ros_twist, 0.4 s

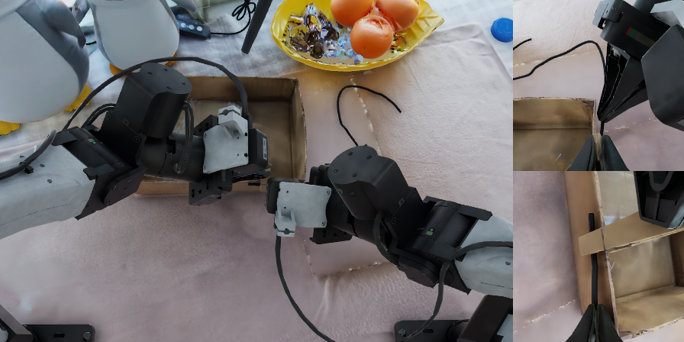R 215 -73 67, 49 49 -72, 85 -8 52, 3. L 223 -13 122, 4 -87 -50, -100 -2 -4, 6. Camera -2 25 709, 36 -6 -93, -1 -100 5

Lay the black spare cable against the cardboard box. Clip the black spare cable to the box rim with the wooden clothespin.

right_twist: {linear: {x: 0.000, y: 0.000, z: 0.000}, angular: {x: 0.00, y: 0.00, z: 0.00}}
right_gripper: {position: 0.000}
left_twist: {linear: {x: 0.001, y: -0.001, z: -0.003}, angular: {x: 0.00, y: 0.00, z: 0.00}}
left_gripper: {position: 0.000}
